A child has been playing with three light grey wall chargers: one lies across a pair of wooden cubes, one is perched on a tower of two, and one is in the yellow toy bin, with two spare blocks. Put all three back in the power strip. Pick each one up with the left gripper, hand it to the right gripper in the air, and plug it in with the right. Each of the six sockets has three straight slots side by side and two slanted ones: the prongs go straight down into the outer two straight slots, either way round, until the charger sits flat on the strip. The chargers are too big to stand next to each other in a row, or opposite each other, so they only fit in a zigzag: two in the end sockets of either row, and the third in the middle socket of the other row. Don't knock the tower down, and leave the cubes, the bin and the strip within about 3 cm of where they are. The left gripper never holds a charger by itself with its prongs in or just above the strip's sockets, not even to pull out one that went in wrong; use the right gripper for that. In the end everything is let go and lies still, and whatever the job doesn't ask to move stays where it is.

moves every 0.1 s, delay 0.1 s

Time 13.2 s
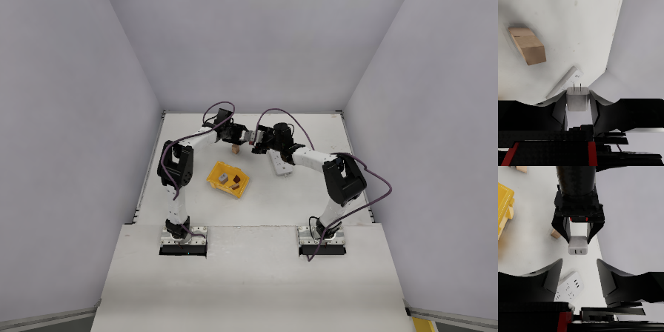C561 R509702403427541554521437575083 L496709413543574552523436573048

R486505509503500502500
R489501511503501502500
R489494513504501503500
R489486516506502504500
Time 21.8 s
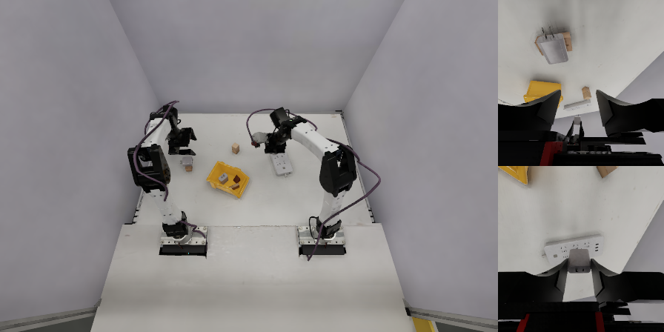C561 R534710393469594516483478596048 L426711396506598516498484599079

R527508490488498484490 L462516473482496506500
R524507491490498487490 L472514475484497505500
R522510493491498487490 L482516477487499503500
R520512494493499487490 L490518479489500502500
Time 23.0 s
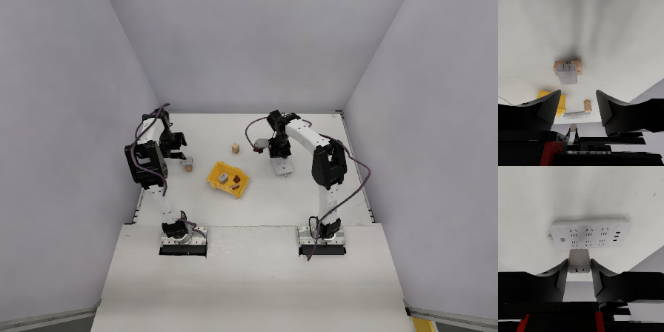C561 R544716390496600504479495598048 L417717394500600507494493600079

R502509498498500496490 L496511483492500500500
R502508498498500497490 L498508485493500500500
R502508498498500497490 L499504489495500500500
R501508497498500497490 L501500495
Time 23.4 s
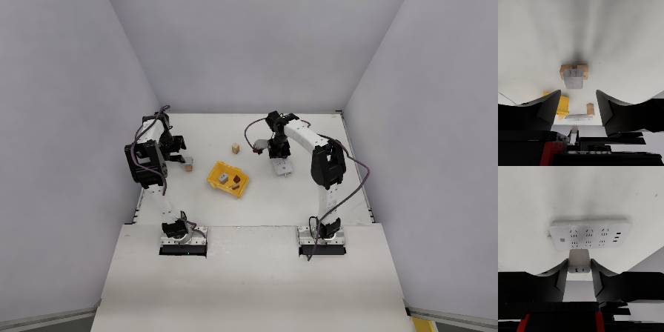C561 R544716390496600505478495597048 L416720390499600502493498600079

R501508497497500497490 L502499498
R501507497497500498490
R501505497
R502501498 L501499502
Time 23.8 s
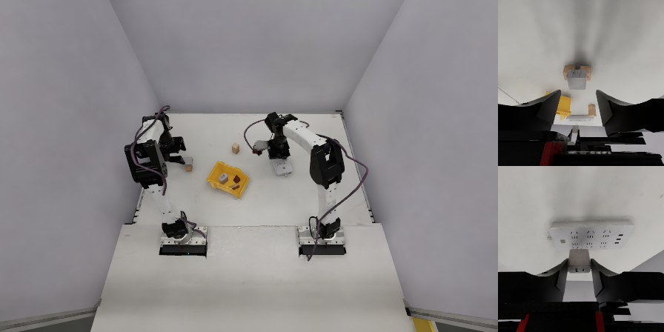C561 R544718390498600503478497598048 L415720389499600499493501600079

R501498498 L501499502
R501497498 L500499502
R501498498
R501498499
R500498500
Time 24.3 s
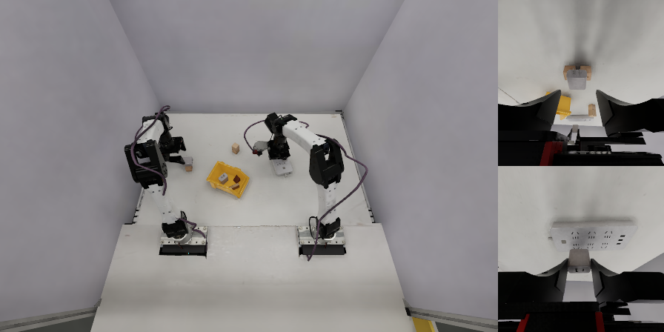C561 R544719390499600502478498598048 L415720389499600499493501600079

R500498500
R500498501
R500498501
R500498501
R500499500502500500490
R500500498503499499490
R500503497
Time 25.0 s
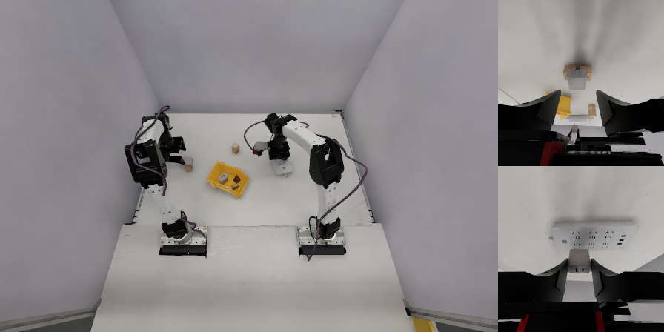C561 R544719389499600502478498598048 L415720389499600499493501600079

R500505496
R500505497502499500490
R500504500502500500490
hold
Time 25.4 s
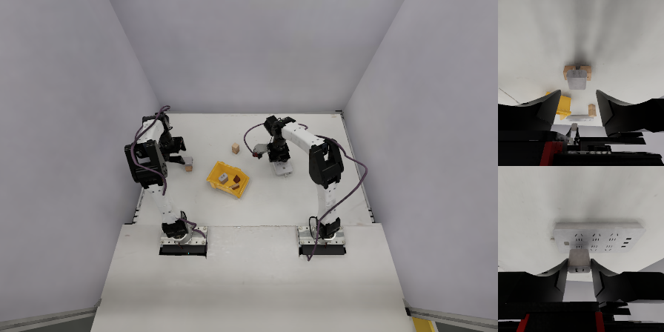C561 R545721388501600501477500597048 L415720389499600499493501600079

hold
hold
hold
hold
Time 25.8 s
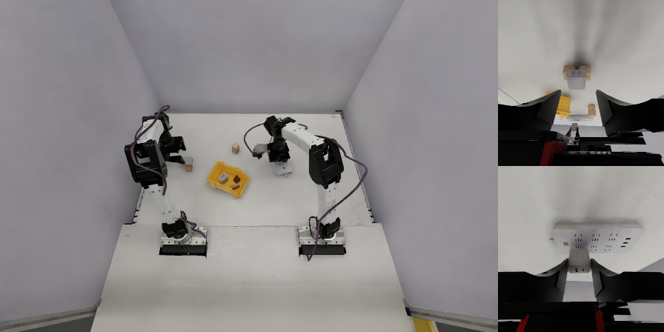C561 R545722388501600501478499597048 L415720389499600500493500600079

R499498500
R499496500
R499495501
R499496500
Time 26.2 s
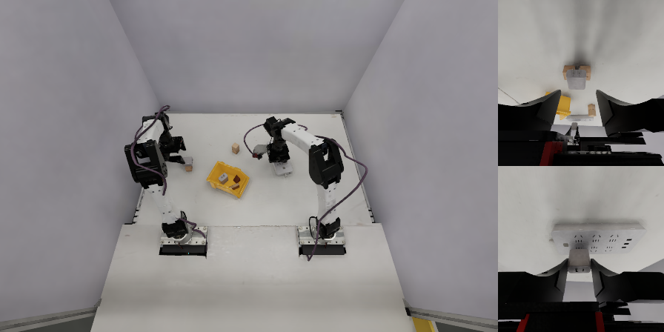C561 R545722388501600502478499597048 L415720389499600500493500600079

R500497500
hold
hold
hold
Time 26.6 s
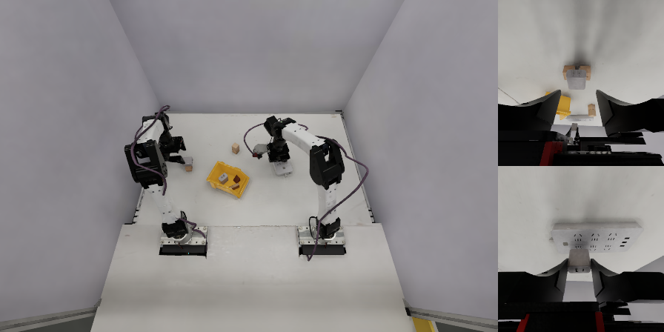C561 R545721388501600503478497597048 L415720389499600500493500600079

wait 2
R500504499498500499490
R501507499
R501509498497500499490
R501511498496500498490
R501511498496500498490
R501511498496500498490
R500510502497500499490
R499509506
R499508506
R498506508
R498504508
R500505504
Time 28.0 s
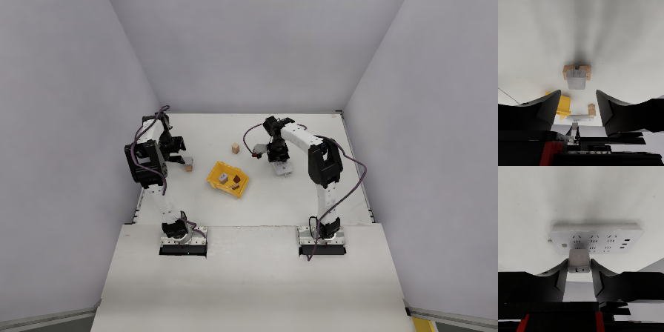C561 R544722389501600502478498597048 L415720389499600500493500600079

R501507501
R503509496
R503510494
R504511493
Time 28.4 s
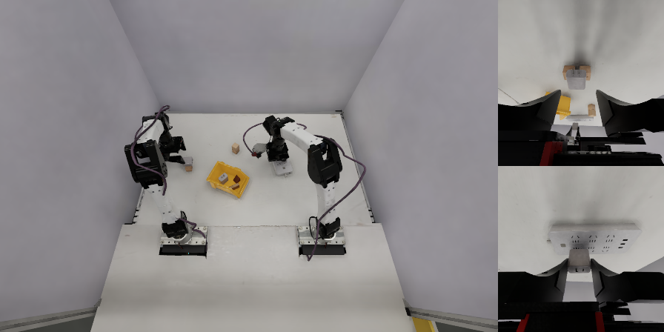C561 R544722389501600502478499597048 L415720389499600500493500600079

R502507496
R502507497
R502507497
R502507497
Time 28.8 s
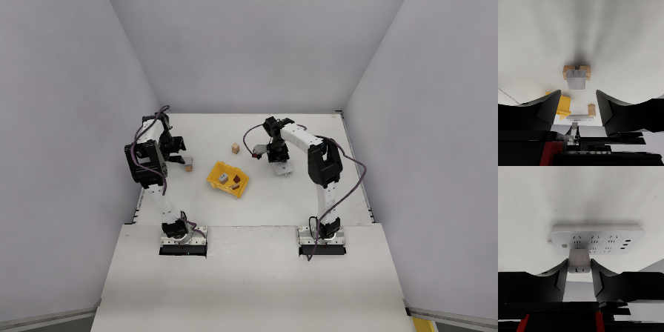C561 R544723389502600502477499597048 L415720389499600500493500600079

R502507497
R502507497
R502507497
R502506497
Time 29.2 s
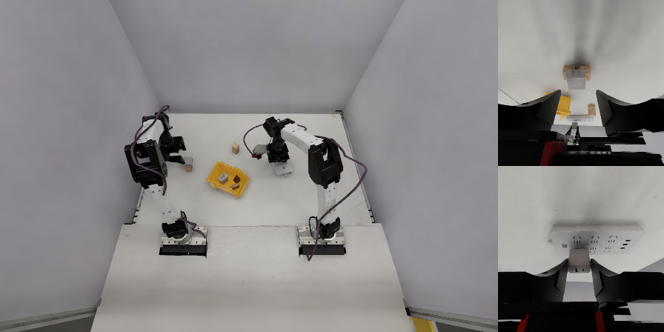C561 R544723389501600502477498597048 L415720389499600500493500600079

R502506497
R501506497
R501506497
R501506497
R501506497
R501500497
R501494497499500500490
R501488497
R501482498500500500490
R500481500502500502490
R500480502504500503490
R500480501504500503490
R499480501504499503490
R498480502504499503490
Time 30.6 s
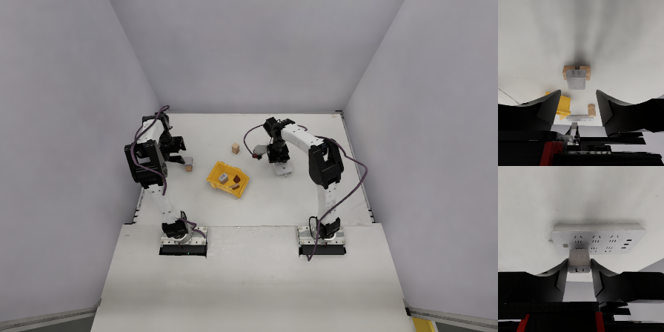C561 R545723388502600502477498597048 L415720389499600500493500600079

R497480503504499503490
R498481503504500503490
R498480504504499503490
R498482503504499503490
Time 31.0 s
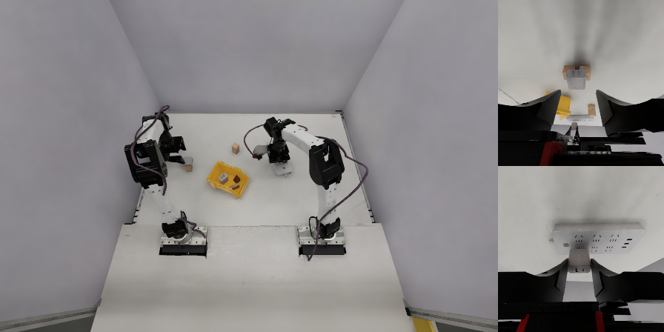C561 R545722388501600503477497597048 L415720389499600500493500600079

R498487503502500502490
R498494503
R499499503
R498500504
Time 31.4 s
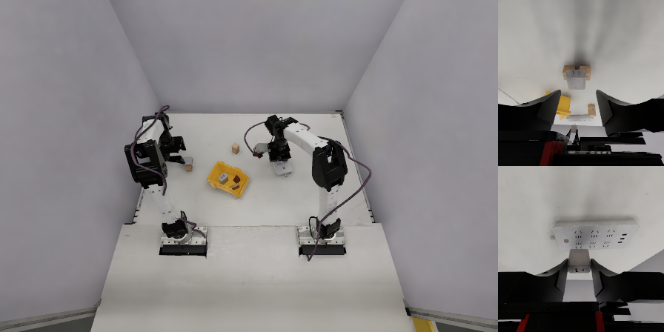C561 R545718388499600505477495597048 L415720389499600500493500600079

R498501504
R499502503
R500503502
R500504501
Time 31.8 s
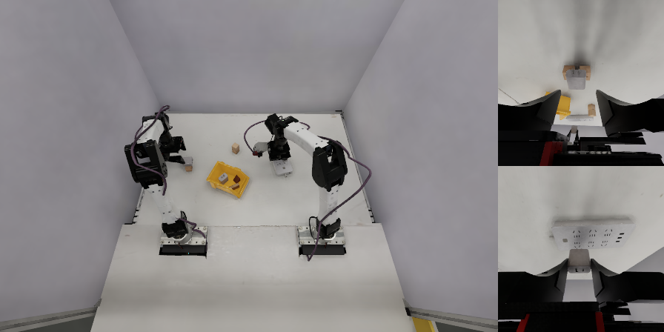C561 R544717388498600506477494597048 L415720389499600500493500600079

R500505501
R501505500
R501505500
R501504500
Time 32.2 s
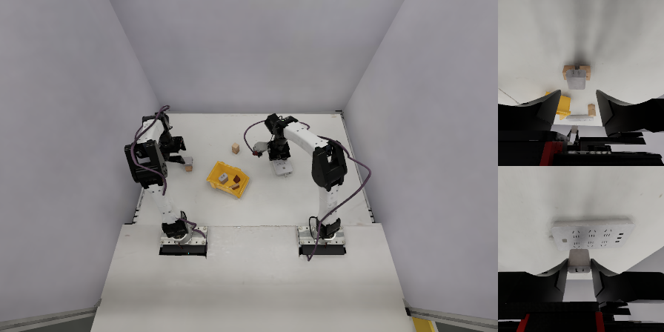C561 R544717389499600506477494597048 L415720389499600500493500600079

R501502500
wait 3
R500502500
R500504499499499500490
R500506499
R501509499498499499490
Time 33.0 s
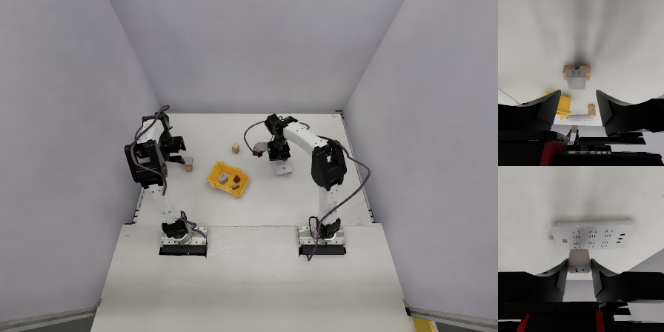C561 R544718389499600505477495597048 L415720389499600500493500600079

R501511498497500498490
R501513498497500498490
R501509499
R500504499
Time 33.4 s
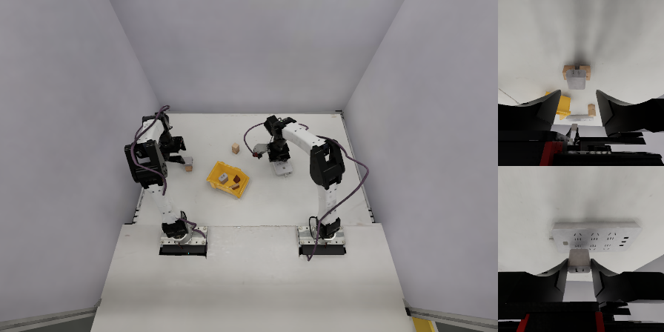C561 R545721388500600502477498597048 L415720389499600500493500600079

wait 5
R501503499499501500490
R501507498499501499490
R501509498
R501511498498501498490
R501510498
R501508497
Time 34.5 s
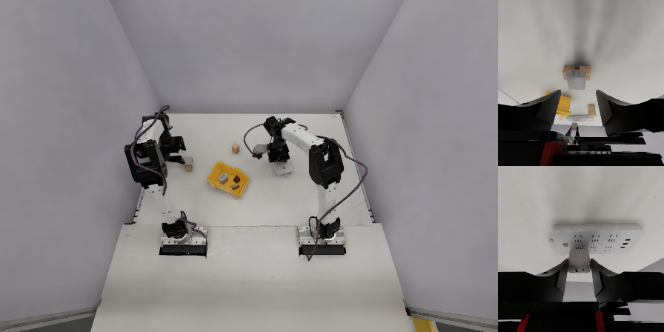C561 R545723388501600501477499597048 L415720389499600500493500600079

R500504502
R499503506500501500490
R499503506
R499502507
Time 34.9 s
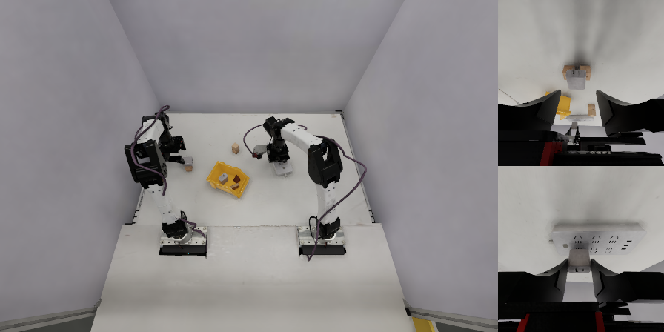C561 R544723389501600501477500597048 L415720389499600500493500600079

R499502507
R500504504
R501505500
R502506496
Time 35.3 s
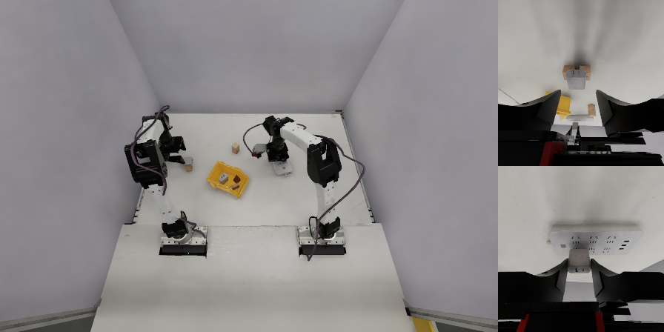C561 R544723390501600501477499597048 L415720389499600500493500600079

R503508493
R503508492
R503508492
R503508493
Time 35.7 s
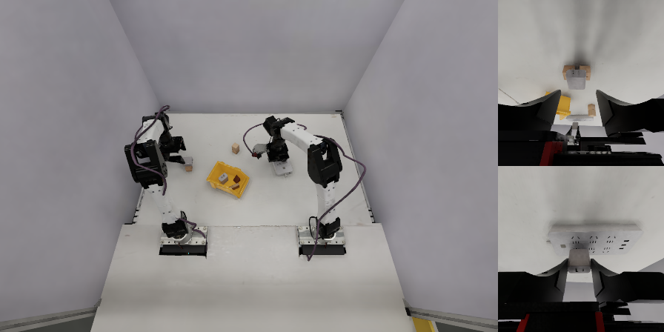C561 R544723390501600502477498597048 L415720389499600500493500600079

R503508493
R503508493
R503508493
R503508493
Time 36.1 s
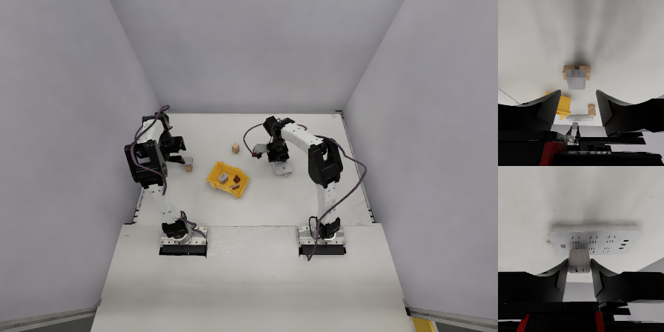C561 R544723390500600503477498597048 L415720389499600500493500600079

R503508493
R502508493
R503508494497500498490
R502508494497500498490
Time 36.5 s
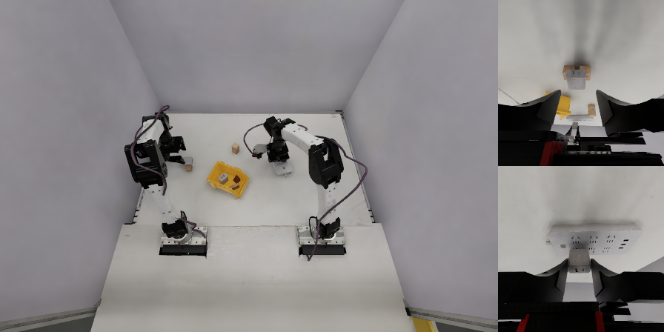C561 R544723389500600503477497597048 L415720389499600500493500600079

R502508493497500498490
R502508494497500498490
R503507494497500498490
R503502494
R502496494498500499490
R502490495
R502483495499500499490
R502482497501500501490
R501480498503500502490
R501480499503500502490
R501480498503500502490
R501481498503500501490
R501481499503500502490
R501481499503500502490
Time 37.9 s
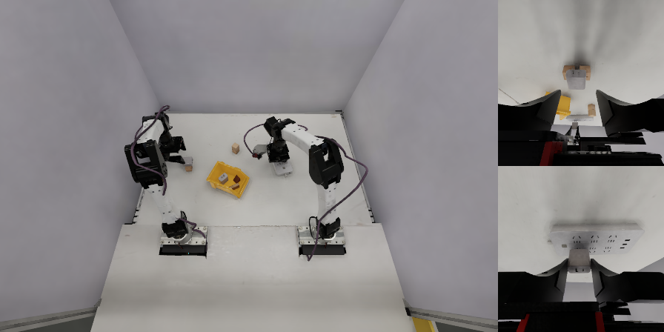C561 R544723389500600503477497597048 L415720389499600500493500600079

R500480499503500502490
R500482500503500502490
R500488500
R500495500
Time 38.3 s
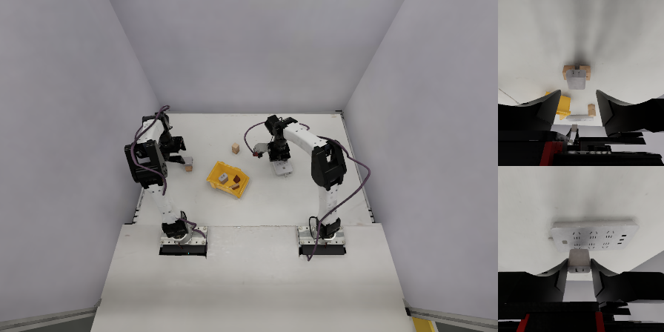C561 R545718389499600506477494597048 L415720389499600500493500600079

hold
R499502501
R499502502
R499502502
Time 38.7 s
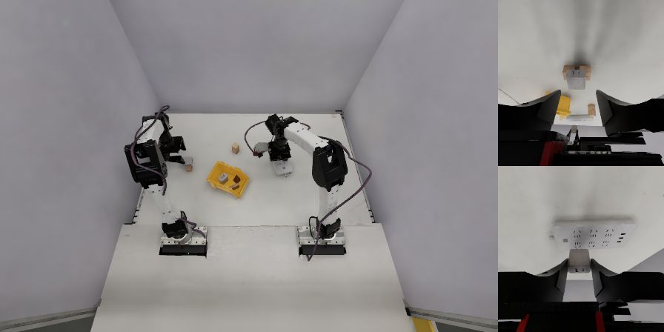C561 R545718388499600506477494597048 L415720389499600500493500600079

R499502502
R499502502
R499501502
R499501502
R499502502
R499501502
R499503502499500499490
R499505502
R500508502498500498490
R500510500497499498490
R501512499497499498490
R501512499497500498490
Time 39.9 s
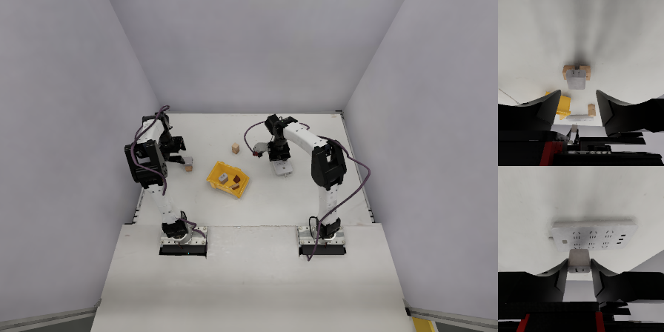C561 R544719389499600505477495597048 L415720389499600500493500600079

R501509499498500498490
R501508499
R501506499
R501505500
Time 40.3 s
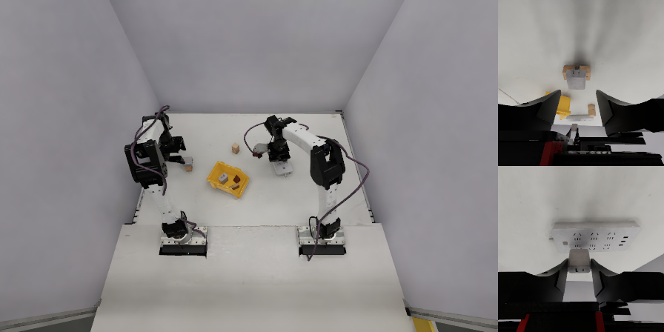C561 R545720389500600503477497597048 L415720389499600500493500600079

R501505500
R501505499
R500503500
hold
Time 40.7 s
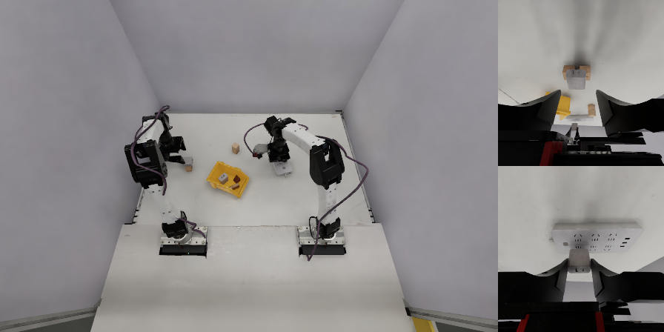C561 R545721388500600502477498597048 L415720389499600500493500600079

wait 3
R500499500500501500490
R500499499500502500490
R500503499499502500490
R500505498498502499490
R501507498498502499490
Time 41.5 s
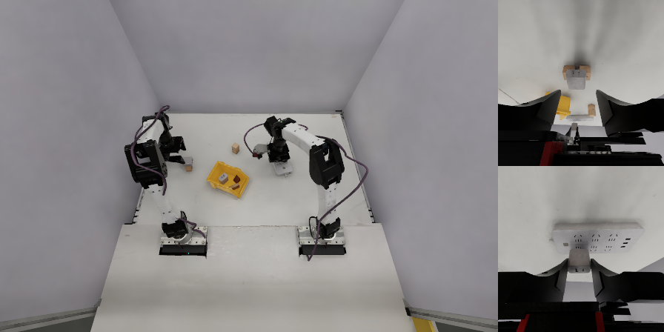C561 R545722388500600502478498597048 L415720389499600500493500600079

R500507498498501499490
R501504498
R500502499
R499500503
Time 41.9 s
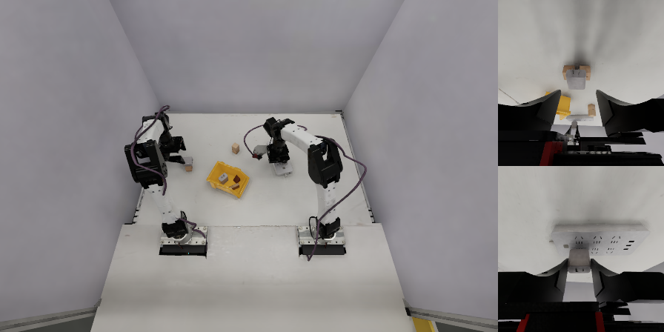C561 R545724388502600500478500598048 L415720389499600500493500600079

R498499507
R497499507500501501490
R497498507
R498497507
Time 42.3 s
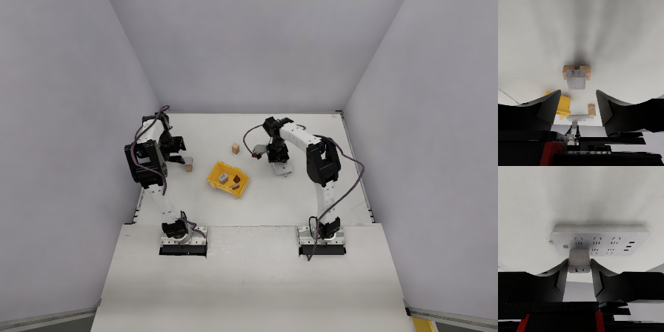C561 R545724389503600499478502598048 L415720389499600500493500600079

R499498505
R499500502
R500501499
R501503497
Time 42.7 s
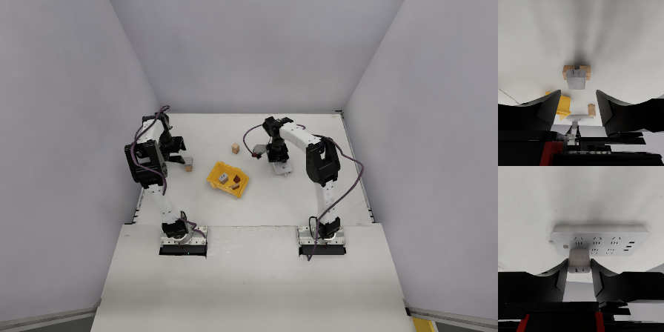C561 R544724389503600499478502598048 L415720389499600500493500600079

R501503496
R501501496
R501498496
R501496496
